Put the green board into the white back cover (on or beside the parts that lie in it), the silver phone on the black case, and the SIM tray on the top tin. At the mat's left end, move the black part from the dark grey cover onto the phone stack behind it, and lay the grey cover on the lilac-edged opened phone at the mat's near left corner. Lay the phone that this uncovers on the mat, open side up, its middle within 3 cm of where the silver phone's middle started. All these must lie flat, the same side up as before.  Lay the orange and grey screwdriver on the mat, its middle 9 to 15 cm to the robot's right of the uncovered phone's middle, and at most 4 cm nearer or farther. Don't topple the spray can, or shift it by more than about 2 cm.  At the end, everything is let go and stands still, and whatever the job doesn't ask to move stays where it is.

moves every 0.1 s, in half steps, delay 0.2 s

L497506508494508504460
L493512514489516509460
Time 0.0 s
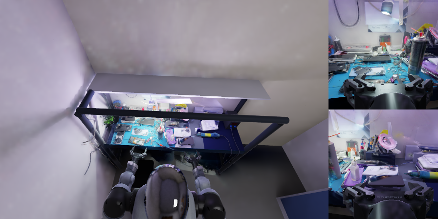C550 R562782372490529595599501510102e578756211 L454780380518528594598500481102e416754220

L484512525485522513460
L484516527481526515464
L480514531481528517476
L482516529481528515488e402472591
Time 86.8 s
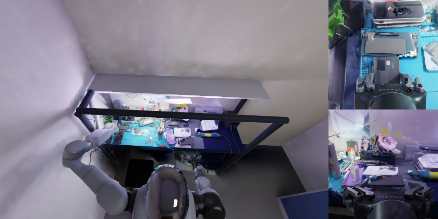C550 R562782372490529595599501510102e578756211 L394804422498593536600505493065e376683320

Le509486509
hold
hold
hold
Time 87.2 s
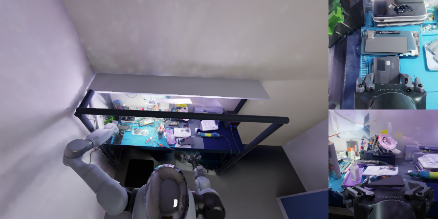C550 R562782372490529595599501510102e578756211 L394806422497593536600506493065e377682321

hold
hold
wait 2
L500500500500500500514
L500500500500500500510
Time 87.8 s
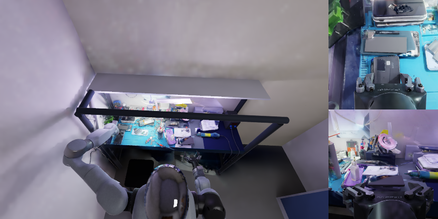C550 R562782372490529595599501510102e578756211 L394806422497593536600505493065e377682321

L500480500500502500507
L500460500500504500500e499468492
L506458506502518502500e504462496
L511468509504532504500
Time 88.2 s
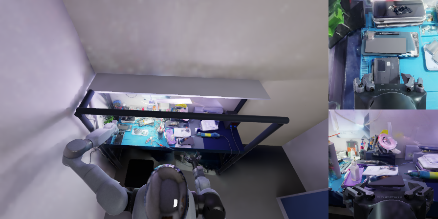C550 R562782372490529595599501510102e578756211 L394803422498593536600505492074e377681321

L511484509504538504500
L509492509502538504500
L505500512502536504500e522478523
L505498518504536504500e526478526
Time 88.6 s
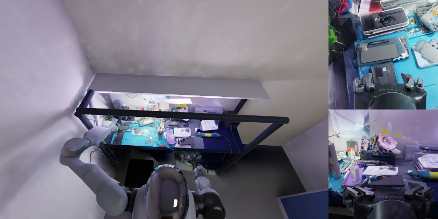C550 R562782372490529595599501510102e578756211 L397797424505592538595508469074e378676321

L499500514505536508500
L501502514502536506500
L507504514502536506500
L501502514504534506500
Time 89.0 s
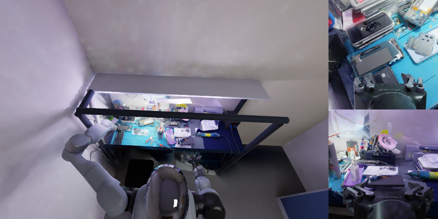C550 R562782372490529595599501510102e578756211 L399797427513591538583511445074e382673325

L503504512502536504500
L501504514502536506500
L501502516504536506500
L503502516504536506500
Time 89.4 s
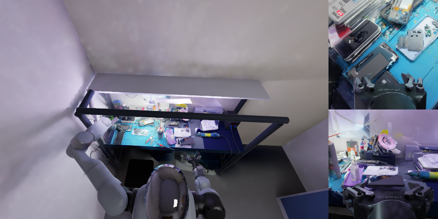C550 R562782372490529595599501510102e578756211 L402797429521591536564515425074e386673330

L501504514504536506500
L503504516504536506500e513526519
L501504516504536506500e515530519
L505500520504534504500
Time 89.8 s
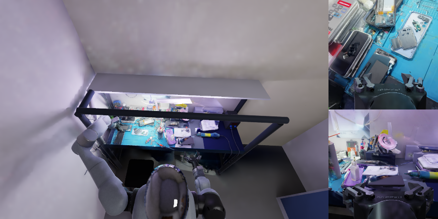C550 R562782372490529595599501510102e578756211 L404797432527591533543519412074e390675334

L505500520504536506500
L501502518504536506500
L497502512502520504500
L495500512502516504500
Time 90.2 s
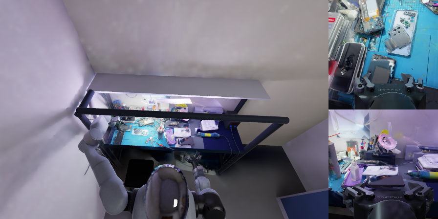C550 R562782372490529595599501510102e578756211 L406798434533591526513522403074e395682339

L503502510502526504500
L505504512504522504500
L497506512504516504500
L499510508502518502500
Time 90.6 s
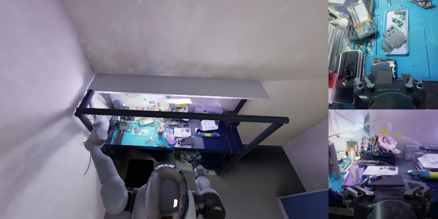C550 R562782372490529595599501510102e578756211 L407798436535591521497524403074e400687343

L500510506500512502500e512536507
L497502508
L496498504
L496502498
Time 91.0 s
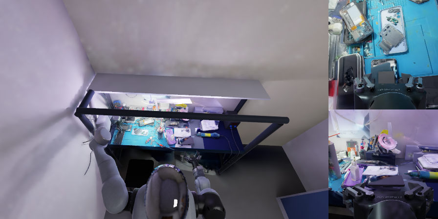C550 R562782372490529595599501510102e578756211 L408800437536591518486525404074e403693345

L496502498
hold
hold
hold
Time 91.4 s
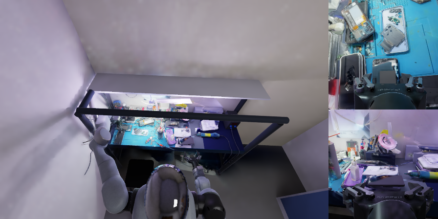C550 R562782372490529595599501510102e578756211 L407799438536591519487525404074e402693345

hold
L500506498500500500492
L502512498498498500492
L504514498498498500494
L506512500
L504510504
L502510504
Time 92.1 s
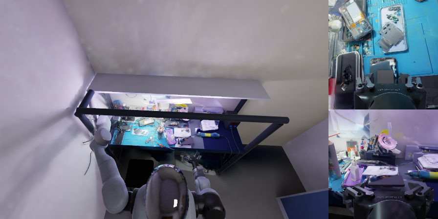C550 R562782372490529595599501510102e578756211 L407802437535592518487524404067e403695345

L504510504
L504512502
L504512502
L504510504
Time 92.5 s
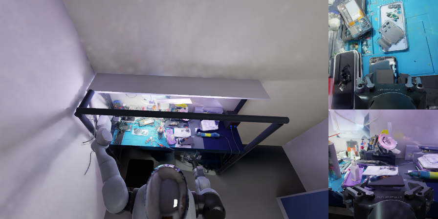C550 R562782372490529595599501510102e578756211 L407804437535592518488524404067e404697346

L504510504
L504510504e498516496
L504504504e496512496
L502498504
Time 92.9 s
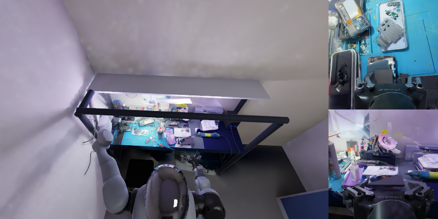C550 R562782372490529595599501510102e578756211 L407807437535592518487524404067e405699346

hold
hold
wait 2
L500500500500500500470
L500500500500500500470
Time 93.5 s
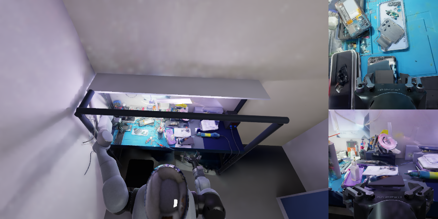C550 R562782372490529595599501510102e578756211 L408807437536592518487524404067e404701345

L500500500500500500479
L500500500500500500483
L500500500500500500483
L500500500500500500483
